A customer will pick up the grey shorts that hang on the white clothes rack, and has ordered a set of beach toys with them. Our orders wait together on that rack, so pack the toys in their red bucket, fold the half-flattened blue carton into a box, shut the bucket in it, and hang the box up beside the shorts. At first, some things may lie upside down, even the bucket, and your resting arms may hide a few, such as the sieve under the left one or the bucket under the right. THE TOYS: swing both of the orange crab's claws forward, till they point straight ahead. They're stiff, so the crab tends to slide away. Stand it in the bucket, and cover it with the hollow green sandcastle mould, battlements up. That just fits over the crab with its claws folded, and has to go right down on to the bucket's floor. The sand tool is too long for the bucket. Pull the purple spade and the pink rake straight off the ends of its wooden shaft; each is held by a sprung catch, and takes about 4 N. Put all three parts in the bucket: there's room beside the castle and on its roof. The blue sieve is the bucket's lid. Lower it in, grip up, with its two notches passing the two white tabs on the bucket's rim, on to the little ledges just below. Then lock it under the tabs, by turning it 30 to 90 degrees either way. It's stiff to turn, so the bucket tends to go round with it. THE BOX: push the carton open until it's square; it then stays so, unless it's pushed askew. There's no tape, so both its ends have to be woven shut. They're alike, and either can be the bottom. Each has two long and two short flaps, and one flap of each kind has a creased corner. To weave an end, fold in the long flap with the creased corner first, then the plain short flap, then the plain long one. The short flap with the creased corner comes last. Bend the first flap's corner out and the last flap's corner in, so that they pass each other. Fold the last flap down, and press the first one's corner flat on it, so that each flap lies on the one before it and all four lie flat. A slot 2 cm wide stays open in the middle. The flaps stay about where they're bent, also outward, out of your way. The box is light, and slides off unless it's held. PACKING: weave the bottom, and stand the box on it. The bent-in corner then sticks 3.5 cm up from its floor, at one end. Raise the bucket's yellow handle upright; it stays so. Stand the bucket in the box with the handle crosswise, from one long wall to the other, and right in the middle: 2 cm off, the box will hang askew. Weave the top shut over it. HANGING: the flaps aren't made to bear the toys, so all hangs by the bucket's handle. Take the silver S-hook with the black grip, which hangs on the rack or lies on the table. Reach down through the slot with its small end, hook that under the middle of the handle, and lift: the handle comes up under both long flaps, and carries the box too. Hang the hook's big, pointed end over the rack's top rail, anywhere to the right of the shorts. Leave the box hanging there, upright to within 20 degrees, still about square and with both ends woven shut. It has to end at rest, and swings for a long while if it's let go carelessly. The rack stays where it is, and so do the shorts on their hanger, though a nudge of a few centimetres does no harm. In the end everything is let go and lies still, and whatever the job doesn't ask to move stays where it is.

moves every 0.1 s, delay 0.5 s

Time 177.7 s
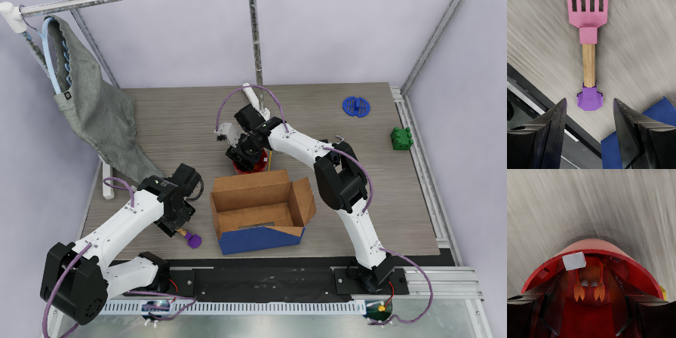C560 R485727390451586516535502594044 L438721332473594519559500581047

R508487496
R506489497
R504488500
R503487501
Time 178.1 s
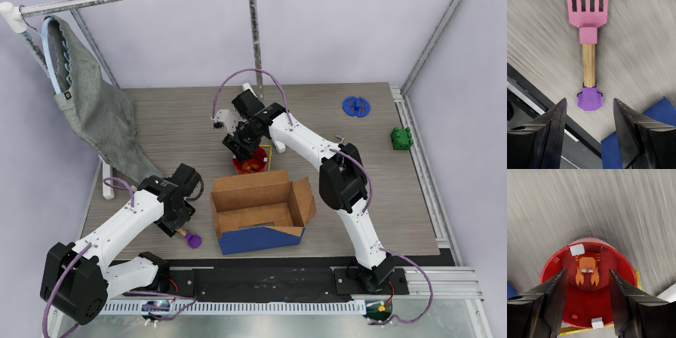C560 R484712392449584518534500594044 L438721332473594519559500581047

R503487502
R503487502
R503487502
R503487502
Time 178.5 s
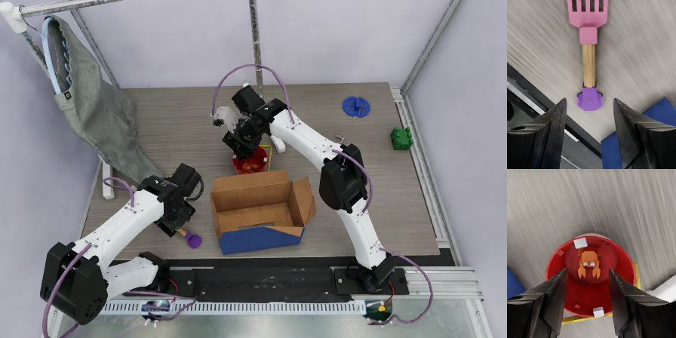C560 R485710391450585517534501594044 L438721332473594519559500581047

R502487502
R502487502
R502487502
R503487503
R503487503
R502487502
R501487502503500501500
R501487502503500502500
R502487503503501502500
R502487503503501501500
R501487502503500501500
R501487502503500501500
R501487502503501502500
R501487502503501502500
R501487502502501502500
R516487507503506501500
R530487511503511500500
R543488514503515499500
R539482517504515501500
R540477519506516502500
R540478517506515502500
R544482513504515501500
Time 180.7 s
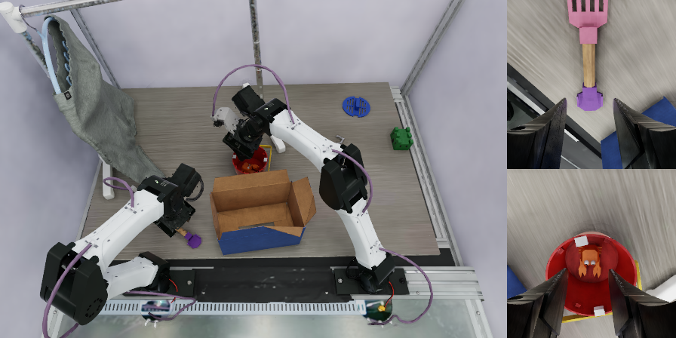C560 R486711390451586516534502594044 L438721332473594519559500581047

R548483514504516500506
R550484515504516500506
R551486514504516500505
R535485510504512500500
